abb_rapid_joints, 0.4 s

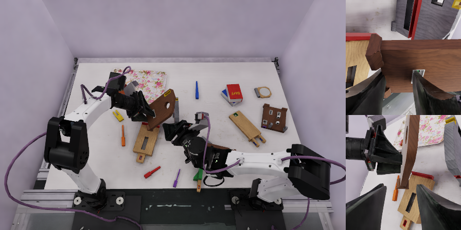R joints 69 77 36 32 44 49, 231 26 198, 91 41 -11, 24 -72 -65, 42. L joints -12 96 68 -36 38 -35, 318 116 130, 22 -68 -70, 15 -69 71, 39. Camera -189 24 952, 53 -1 -85, 0 -100 0
T_ROB_R: MoveAbsJ [69.2,77.3,35.9,31.7,44.1,48.6], vmax, fine, tool0;
T_ROB_R: g_MoveTo 41.7;
T_ROB_L: MoveAbsJ [-12.1,95.6,67.7,-35.8,38.0,-35.4], vmax, fine, tool0;
T_ROB_L: g_MoveTo 38.8;

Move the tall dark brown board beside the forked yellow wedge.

T_ROB_R: MoveAbsJ [69.2,77.3,35.9,31.2,44.1,48.6], vmax, fine, tool0;
T_ROB_R: g_MoveTo 42.3;
T_ROB_L: MoveAbsJ [-12.3,93.9,66.0,-32.1,41.6,-36.1], vmax, fine, tool0;
T_ROB_L: g_MoveTo 0.0;
